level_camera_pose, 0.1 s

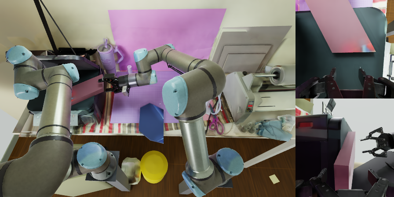R -277 758 599, -97 23 -1, -23 -97 0, 88. L -489 717 543, 0 98 21, 2 21 -98, 53. Camera 974, -1 83 56, 100 2 0
R431689400403523499477403500088 L378679386500598521502521402053

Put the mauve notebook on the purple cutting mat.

R427689400403523499477403500088 L378679386500598521502521402052
